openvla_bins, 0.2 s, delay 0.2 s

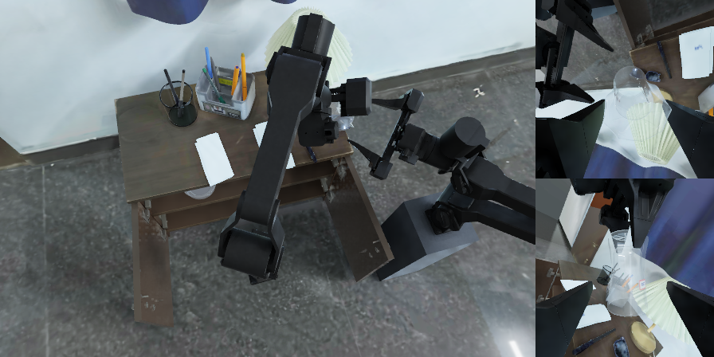R 193 -116 781, -92 -39 8, 38 -91 -15, 86. L 117 -140 748, 40 1 92, -92 0 40, 63. Camera 900, 1 -41 -91

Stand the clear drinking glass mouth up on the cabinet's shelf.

125 126 129 128 128 128 254 128 128 128 128 128 128 66
